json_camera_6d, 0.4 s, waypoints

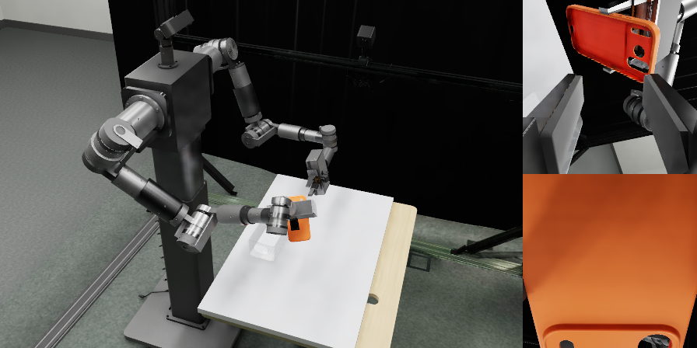R 119 142 1774, 21 21 95, -97 14 18, 75. L 174 55 1903, -35 53 -77, -25 -85 -47, 29. Camera 1298, 0 -83 -56
{"right": {"position": [0.119, 0.142, 1.774], "rotation": [0.099, 0.966, -0.238, -0.973, 0.144, 0.181], "gripper": 0.075}, "left": {"position": [0.174, 0.055, 1.903], "rotation": [0.904, -0.027, -0.427, -0.249, -0.845, -0.473], "gripper": 0.029}}

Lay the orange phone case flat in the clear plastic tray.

{"right": {"position": [0.112, 0.094, 1.767], "rotation": [0.164, 0.969, 0.183, -0.937, 0.095, 0.337], "gripper": 0.070}, "left": {"position": [0.166, 0.066, 1.887], "rotation": [0.905, -0.025, -0.425, -0.247, -0.843, -0.478], "gripper": 0.030}}
